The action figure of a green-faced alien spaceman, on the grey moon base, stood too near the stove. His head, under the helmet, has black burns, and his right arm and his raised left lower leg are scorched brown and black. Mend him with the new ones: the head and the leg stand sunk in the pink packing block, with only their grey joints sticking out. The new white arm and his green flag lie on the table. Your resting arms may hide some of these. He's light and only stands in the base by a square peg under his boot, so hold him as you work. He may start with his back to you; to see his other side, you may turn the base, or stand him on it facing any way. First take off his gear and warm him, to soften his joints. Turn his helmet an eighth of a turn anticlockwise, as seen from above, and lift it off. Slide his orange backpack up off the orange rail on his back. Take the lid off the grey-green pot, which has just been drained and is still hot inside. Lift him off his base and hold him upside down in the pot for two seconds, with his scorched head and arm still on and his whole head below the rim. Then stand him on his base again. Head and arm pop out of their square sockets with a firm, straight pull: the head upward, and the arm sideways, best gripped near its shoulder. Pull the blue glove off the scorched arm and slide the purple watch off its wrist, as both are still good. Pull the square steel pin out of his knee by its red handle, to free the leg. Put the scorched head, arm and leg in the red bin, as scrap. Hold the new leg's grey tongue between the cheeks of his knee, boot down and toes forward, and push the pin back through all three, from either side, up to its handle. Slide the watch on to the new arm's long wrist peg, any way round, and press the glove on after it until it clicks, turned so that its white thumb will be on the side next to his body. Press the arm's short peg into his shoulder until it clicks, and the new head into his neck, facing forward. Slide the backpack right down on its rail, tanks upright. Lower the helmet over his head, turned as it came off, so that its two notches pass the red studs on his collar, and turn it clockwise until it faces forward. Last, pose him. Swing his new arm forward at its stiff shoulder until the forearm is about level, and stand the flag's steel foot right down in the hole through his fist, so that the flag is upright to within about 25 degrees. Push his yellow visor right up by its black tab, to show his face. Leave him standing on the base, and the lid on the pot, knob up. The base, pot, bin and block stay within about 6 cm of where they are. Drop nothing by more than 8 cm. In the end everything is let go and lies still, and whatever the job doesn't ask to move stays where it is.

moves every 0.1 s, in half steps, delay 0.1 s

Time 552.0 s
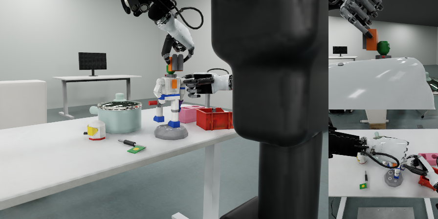C510 R516517477416466456454499589025e635503466 L510501466491591540591491540044e469426378

L501504498
L501504498
L502504496
L502504496
L501504498
L501504498
L501504498
L501504498
L501504498
L501506494
L501510489
L500510487
L500510487
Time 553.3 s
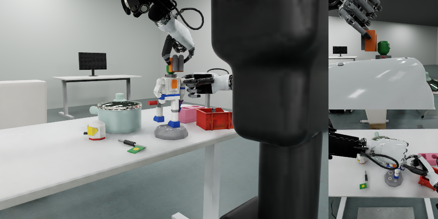C510 R516517477416466457454500589025e636503466 L510502465491591540591491540044e469426378

L499508493
L500506496
L499504497
L499504497
